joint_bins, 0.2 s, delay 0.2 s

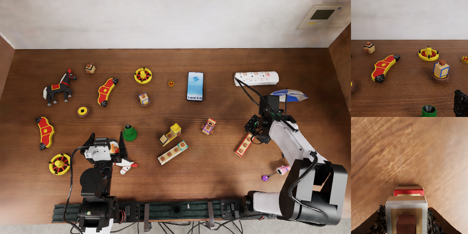R joints -9 87 48 -37 7 33, 290 -316 48, 22 -17 -96, -67 -74 -2, 31. L joints -2 1 1 -6 -4 1, 244 250 165, 99 3 -13, 3 -100 -3, 94. Camera 14 29 860, 39 -2 -92, -2 -100 1

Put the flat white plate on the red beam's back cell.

129 128 128 129 129 130 0 128 128 128 128 128 128 255
